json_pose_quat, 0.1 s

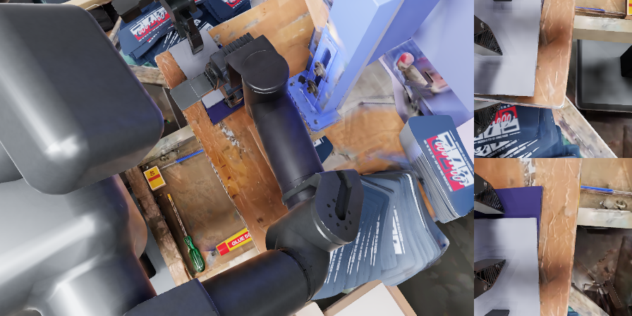R 312 168 30, -1 24 -97, -3 97 24, 59. L 311 313 27, 1 -23 -97, -4 97 -23, 59. Camera 135 -197 957, 13 21 -97, 85 -52 0
{"right": {"position": [0.312, 0.168, 0.030], "rotation": [0.001, 0.016, -0.992, -0.122], "gripper": 0.059}, "left": {"position": [0.311, 0.313, 0.027], "rotation": [0.004, -0.019, 0.993, -0.116], "gripper": 0.059}}

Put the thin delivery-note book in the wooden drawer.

{"right": {"position": [0.312, 0.177, 0.029], "rotation": [0.002, 0.015, -0.992, -0.122], "gripper": 0.058}, "left": {"position": [0.310, 0.301, 0.028], "rotation": [0.003, -0.018, 0.993, -0.118], "gripper": 0.058}}
